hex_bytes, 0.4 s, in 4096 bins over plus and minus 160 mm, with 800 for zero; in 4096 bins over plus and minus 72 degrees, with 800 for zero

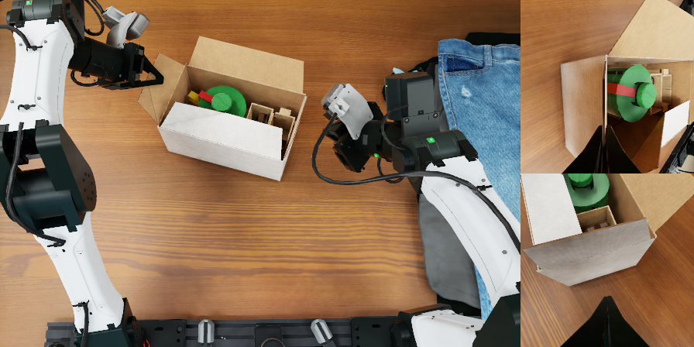R 138 707 319, -55 72 42, 61 0 80, 0. L -173 717 426, 68 72 13, 73 -64 -26, 3. Camera 866, 2 95 32, 100 -2 0

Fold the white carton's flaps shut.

9168487F47DF8447D2FF27FA7FE7FC800800800FFF
